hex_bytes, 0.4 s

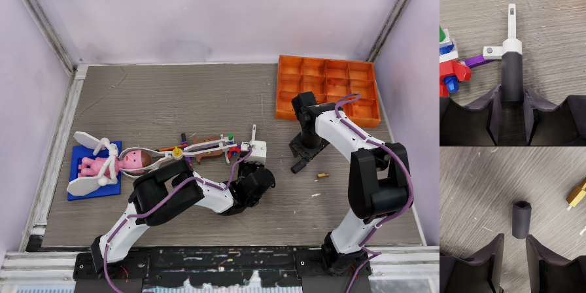R 237 901 470, 20 96 18, 63 1 -77, 27. L 86 940 485, 12 27 96, 99 1 -13, 24. Camera 962, -1 87 49, 100 2 0

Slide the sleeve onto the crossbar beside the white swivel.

801801800800800800B39800800800800800800C5C
